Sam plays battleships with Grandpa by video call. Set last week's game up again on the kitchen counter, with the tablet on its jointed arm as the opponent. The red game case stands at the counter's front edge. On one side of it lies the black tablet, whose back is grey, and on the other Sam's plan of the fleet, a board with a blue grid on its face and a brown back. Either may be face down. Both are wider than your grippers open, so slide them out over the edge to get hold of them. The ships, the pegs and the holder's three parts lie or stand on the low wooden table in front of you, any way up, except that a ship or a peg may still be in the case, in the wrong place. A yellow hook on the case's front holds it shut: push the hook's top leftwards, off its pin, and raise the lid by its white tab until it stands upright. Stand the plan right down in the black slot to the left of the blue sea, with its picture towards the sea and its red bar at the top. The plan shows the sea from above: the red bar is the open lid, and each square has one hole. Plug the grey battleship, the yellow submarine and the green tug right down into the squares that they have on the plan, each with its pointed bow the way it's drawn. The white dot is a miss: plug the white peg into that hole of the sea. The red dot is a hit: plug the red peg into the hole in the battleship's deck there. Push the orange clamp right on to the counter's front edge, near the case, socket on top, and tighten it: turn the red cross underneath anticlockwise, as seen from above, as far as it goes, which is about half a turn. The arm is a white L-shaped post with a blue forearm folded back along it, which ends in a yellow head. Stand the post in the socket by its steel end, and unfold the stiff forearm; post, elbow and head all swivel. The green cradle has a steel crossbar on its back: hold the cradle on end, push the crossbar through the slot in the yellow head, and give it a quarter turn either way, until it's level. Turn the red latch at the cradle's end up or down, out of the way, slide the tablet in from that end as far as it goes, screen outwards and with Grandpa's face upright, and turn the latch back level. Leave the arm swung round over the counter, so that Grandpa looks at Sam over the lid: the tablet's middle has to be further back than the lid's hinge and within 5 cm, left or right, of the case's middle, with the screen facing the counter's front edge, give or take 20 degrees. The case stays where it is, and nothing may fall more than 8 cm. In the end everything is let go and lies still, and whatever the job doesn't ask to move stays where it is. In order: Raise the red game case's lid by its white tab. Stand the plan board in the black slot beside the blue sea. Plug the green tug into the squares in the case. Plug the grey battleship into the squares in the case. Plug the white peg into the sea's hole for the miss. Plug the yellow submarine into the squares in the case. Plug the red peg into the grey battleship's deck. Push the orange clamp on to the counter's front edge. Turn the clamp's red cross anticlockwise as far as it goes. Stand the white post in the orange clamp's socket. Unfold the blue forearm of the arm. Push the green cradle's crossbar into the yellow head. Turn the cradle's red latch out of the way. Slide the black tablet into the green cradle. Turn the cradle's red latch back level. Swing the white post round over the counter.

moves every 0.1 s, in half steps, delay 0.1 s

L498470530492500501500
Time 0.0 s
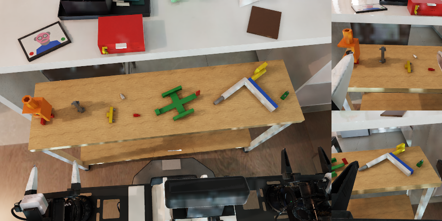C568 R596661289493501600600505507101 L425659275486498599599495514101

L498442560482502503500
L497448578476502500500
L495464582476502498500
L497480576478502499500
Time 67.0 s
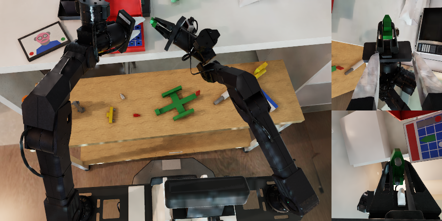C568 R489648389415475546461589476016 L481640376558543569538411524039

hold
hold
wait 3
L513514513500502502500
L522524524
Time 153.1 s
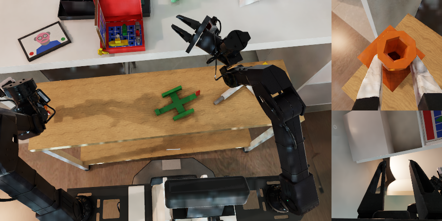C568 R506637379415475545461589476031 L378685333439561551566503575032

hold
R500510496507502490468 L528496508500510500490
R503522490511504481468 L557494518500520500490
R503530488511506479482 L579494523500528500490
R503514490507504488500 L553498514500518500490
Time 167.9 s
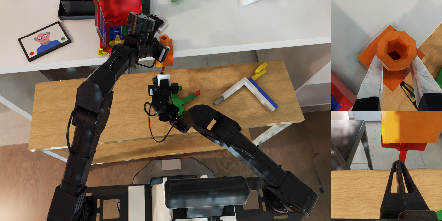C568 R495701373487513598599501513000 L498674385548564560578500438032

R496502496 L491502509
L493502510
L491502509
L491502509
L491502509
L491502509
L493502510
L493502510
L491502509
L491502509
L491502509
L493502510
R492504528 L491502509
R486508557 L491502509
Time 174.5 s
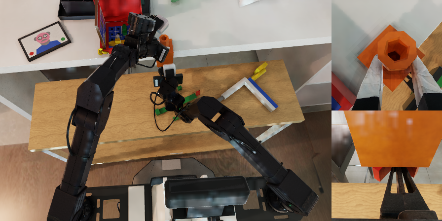C568 R499701383484513598599501516000 L498674385548564560578500437032

R530502528500506498500 L491500509
R530502528 L491500509
R530502528 L491500509
R530502528 L491502509
R530502528 L491502509
R530502528 L491500509
R530502528 L491502509
R530502528 L491500509
R530502528 L491500509
R530502528 L491500509
R530502528 L491502509
R530502528 L491500509
R500500500500500500500 L491500509
L491502509
L491502509
L491500509
R507502490500514498500 L491500509
R511502481502526498500 L491500509
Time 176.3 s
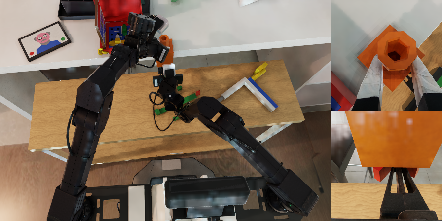C568 R499701383486513598599500514000 L498674385548564560578500437032

R507500482502520500500 L491500509
R503504488502520500500 L491500509
R507508492502528498500 L491502509
R500510496502528498500 L491500509
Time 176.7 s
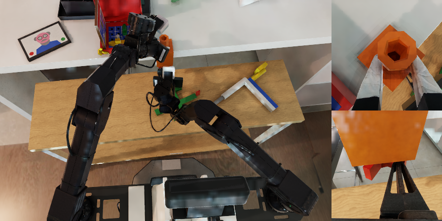C568 R503701381504511599600500496000 L498674385548564560578500437032

R500510500500526500500 L491502509
R501508508500514500500 L491500509
R501504512 L491500509
R505502510 L491500509
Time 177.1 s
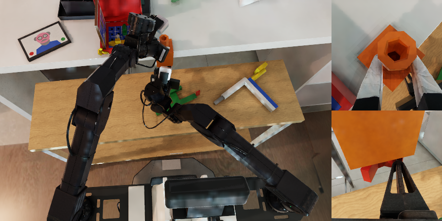C568 R503702381518510598598501482000 L498674385548564560578500437032

R505502508 L491502509
R507502511 L491500509
R509500515 L491500509
R511502513 L491502509
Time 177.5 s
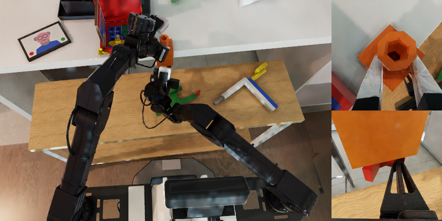C568 R502702382517511598599500483000 L498674385548564560578500437032

R511502513 L491500509
R511502511 L491500509
R513502511 L491500509
R513500511 L491500509
R511500511 L491500509
R511500511 L491500509
R511502509 L491500509
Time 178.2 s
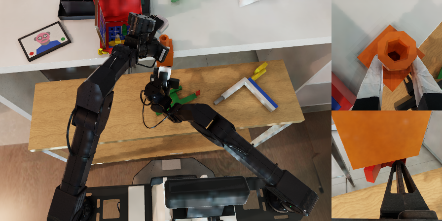C568 R502702382516511598599500484000 L498674385548564560578500437032

R510502507 L491502509
R506502504 L491500509
R506502502 L491500509
R504500500 L491500509
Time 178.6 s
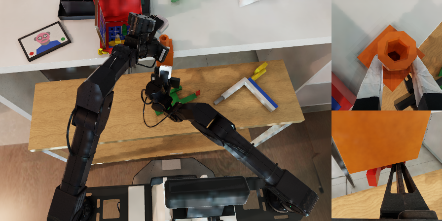C568 R503702383516511598599500484000 L498674385548564560578500437032

L491502509
L491502509
R504498504502494500500 L491502509
R505496508502486500500 L491500509
R505498510500486500500 L491500509
R503498508500490500500 L491502509
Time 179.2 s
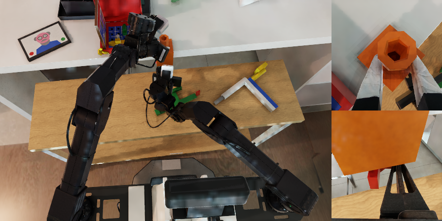C568 R504702384512510599599500488000 L498674385548564560578500437032

R499498508500492500500 L491502509
R499498510500492502500 L491500509
R499498510500492500500 L491500509
R499496508500492500500 L491500509
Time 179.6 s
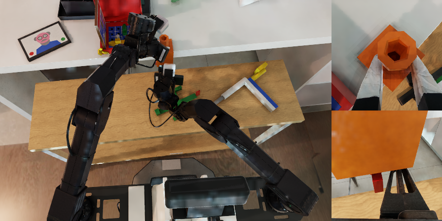C568 R504702386507510599600500493000 L498674385548564560578500437032

R499496508500494502500 L491500509
R499498508 L491500509
R500498506 L491500509
R500498506 L491502509
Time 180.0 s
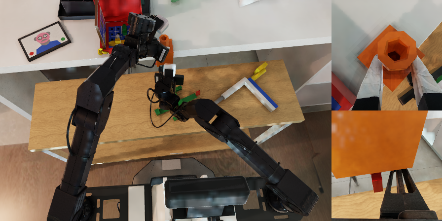C568 R505702386506510599600499494000 L498674385548564560578500437032

R499498508 L491500509
R499498508 L491500509
R499498508 L491500509
R499498508 L491500509
R499496508 L491500509
R499496508 L491500509
R499496508 L491502509
R499496508 L491500509
R499496508 L491500509
R497496478 L491500509504498500519
R495494448500498500500 L491500509504498500519
R489496447 L491502509502496500516
R484492441496488500540 L486494473494500502500
R496494436494486500540 L477472452494502502500
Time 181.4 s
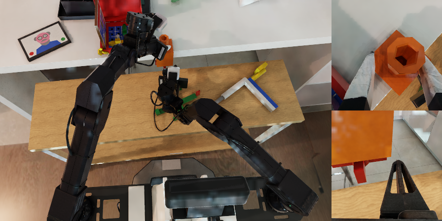C568 R509703382509511599600498491005 L497673387548562563579502438050

R502496442492486497540 L477464450494502502500
R517498459490482497528 L489466457504506506500
R534500470486478497515 L499484458507512513500
R554502478484480495505 L503498454507514516500
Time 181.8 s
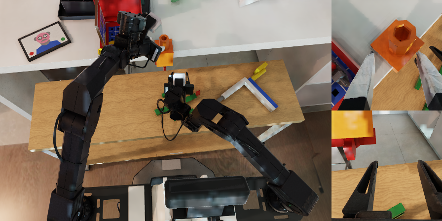C568 R515704374502517599600495499055 L492666381546562564578506437050

R561502482484482495500 L509504458509514517500
R555502480484480495500 L511506461511514517500
R553504480482478495500 L513504463511514519500
R555504480484480497500 L513506463511514519500
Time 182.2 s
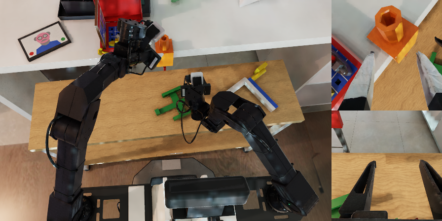C568 R529706373493528596599491510057 L491667376543562566571522433050

R557502482484480497500 L512506465513514517500
R555504482484480495500 L511508463511514517500
R557504482484480495500 L511508463511514519500
R557504482484480495500 L513506463511516519500
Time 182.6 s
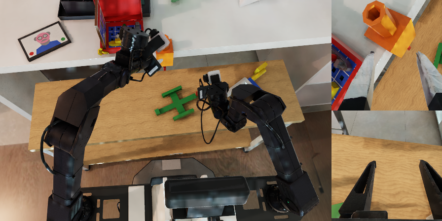C568 R544708371484540590597489522057 L492667371540560569562538431050

R557504484484480495500 L513506463511516519500
R557504484484482497500 L510506465511514519500
R559506484482482497500 L510506465511514517500
R557508484482480495500 L511508463511514517500
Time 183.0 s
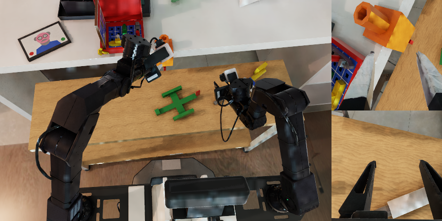C568 R558710370476549584594489533057 L492667367537558572550553431050

R559504486484482495500 L509508462511514519500
R557504486484482497500 L511508463511514519500
R557506486482482497500 L510506465513514519500
R557506488484482497500 L511508463513516519500
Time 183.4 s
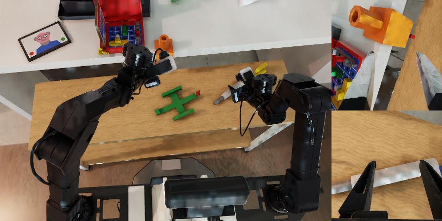C568 R573712367471560574589489544057 L492667363535555575537566434050

R557500492486482497500 L511510463511516519500
R557500494484480497500 L510508465511514517500
R557500494484480497500 L510508465511514517500
R558500496486482497500 L509508462511514519500
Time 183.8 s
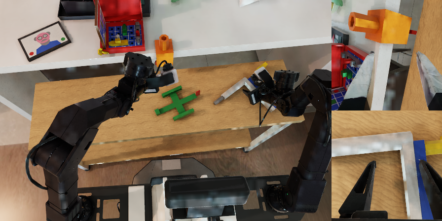C568 R588715365466570563583491555057 L493667358535552578523576440050

R554502496486484497500 L508510464511514519500
R526498500492488499500 L510508473505510510500
R498496504498494502500 L508510468509512515500
R478496501500494502500 L509508460514518525500
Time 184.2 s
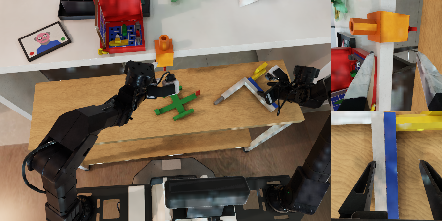C568 R600715365465575556580493560057 L493667354534548581511583446050

R474496500500492502500 L509512451516520529500
R474496500500492502500 L509508453518520527500
R474496500500492502500 L508508466511514515500
R480498501500494502500 L508510468507512513500
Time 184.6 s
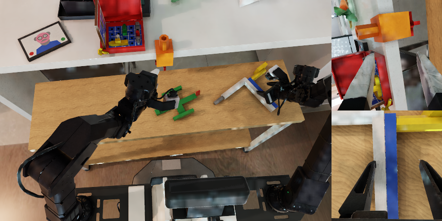C568 R599715365464575555579493561057 L494667348535543583490590457050

R488498499 L506510468511514517500
R494498500 L508510464509514519500
L508510474503508510500
L507508478503508508500
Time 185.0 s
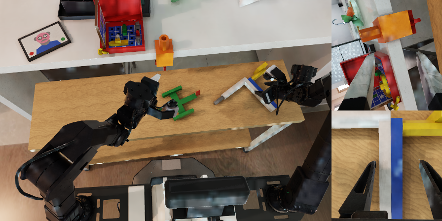C568 R598715365463575554578494562057 L494667344535540584478591465050

L506508476505510512500
L506510472507512515500
L508508472507512513500
L508510476505508510500
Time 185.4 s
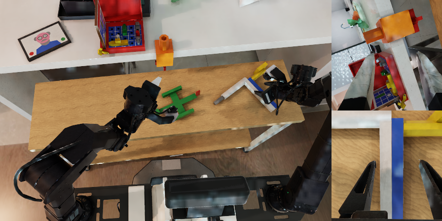C568 R597715365462575554578494562057 L494667342536538585470591473050

L507510482500506506500
L507510486498504502500
L505508488
L505508488
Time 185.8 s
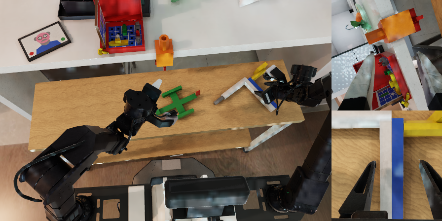C568 R597715365462575554578494562057 L494667341537536586467591476050

L505510488496504502500
L507508488496504502500
L505506492
L502504496
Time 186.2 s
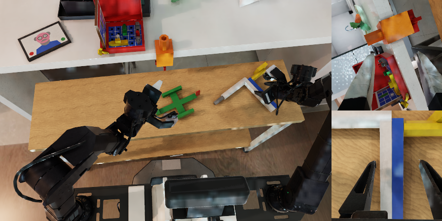C568 R597715365462575554578494562057 L495668340537537585466591475050

hold
hold
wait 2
R487516511
R473530520
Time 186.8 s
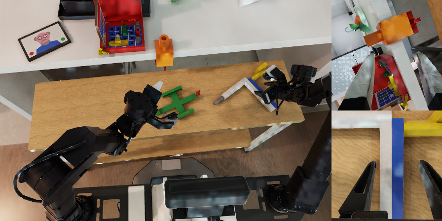C568 R597715365462575554578494562057 L495668339538538585466591475050

R472538526500502500500
R480538525
R493522518502502498460
R499508508502502498460
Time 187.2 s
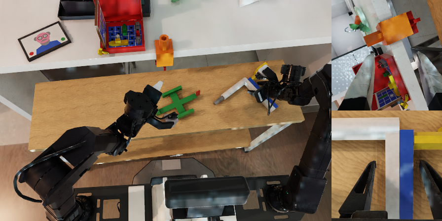C568 R592721368462575554578495563051 L495668339538538585466591475050

R504502504500502498460
R502500502500500500469
R502500502500500500469
R502498502500502500469
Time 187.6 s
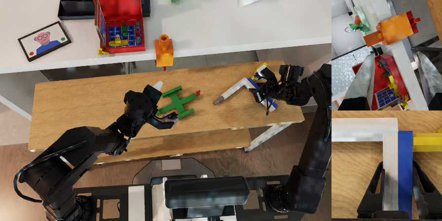C568 R592722369463575554578493562032 L495668339538538585466591475050

R502488502
R502476502
R500454502
R500434506
R501442514508500501490
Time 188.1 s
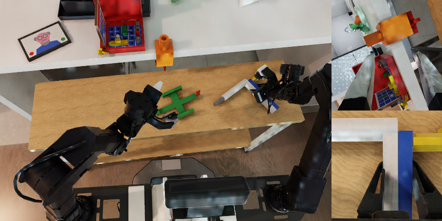C568 R592719367463578551578496562032 L495668339538538585466591475050

R501462516510500501490
R499484510
R500490506
R499490508
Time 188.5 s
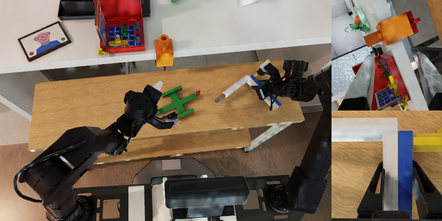C568 R593715368463577553578495562032 L495668339538538585466591475050

R499490508
R499488508
R500492506
R500492504
R502496502
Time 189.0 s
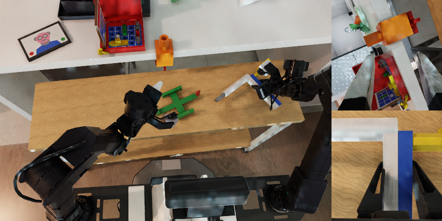C568 R592714369463576554578494562032 L495668339538538585466591475050

hold
hold
hold
R479488491488508503490 L528510506512496505500
R457476479475516508490 L555520514521490509500
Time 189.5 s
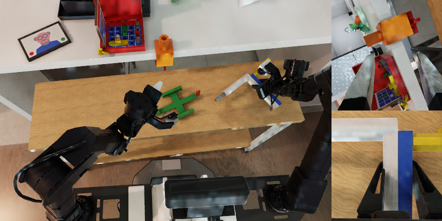C568 R592713368463576554579496561032 L495667340537536586466591476050

R461476485484508505490 L550524505513496509500
R461474485484508503490 L552530505513496509500
R459474477474516506490 L555520516523490510500
R469480482482510505490 L552520507516496507500
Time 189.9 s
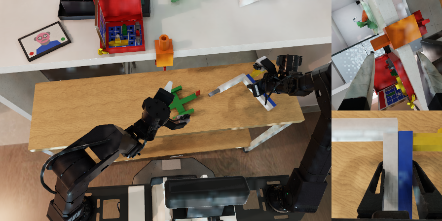C568 R585709365464582545585509552032 L504670342529526592462591486050

R461474485484508505490 L550530507513496509500
R457476477476516506490 L555524516521490511500
R471482484482510503490 L549518509516496505500
R461476483484508505490 L552530505513496509500
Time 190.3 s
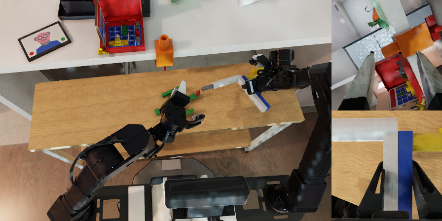C568 R578705362464586537589520542032 L514673344523516596457590495050

R458476475474516506490 L555524514521490511500
R469480482482510503490 L549516509518494503500
R461476483484508503490 L522520499
R458476475474516506490 L500508500
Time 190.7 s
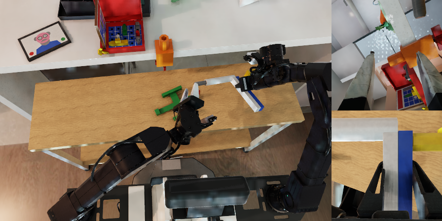C568 R570700358462588528591528531032 L523678346518508598452588502050

R450470473469518508490 L498496502
R440466472471516510490
R442468472469516510490
R444470470467516508490
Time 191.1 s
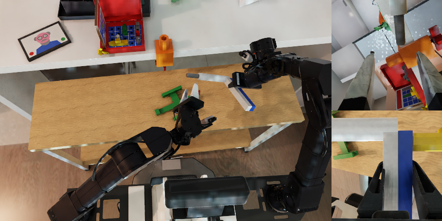C568 R561694353460590516591539511032 L523678346518507598452588502050

R444472470469518508490
R444472470469518510490
R465484480480508505490
R471486484484506503490
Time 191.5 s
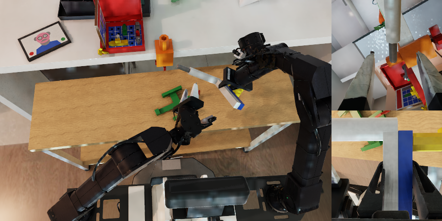C568 R550688348455589504589545491032 L522678346518507598452588502050

R469486480480510505490
R467484480480510507490
R479492487488504503490
R485496489488504501490
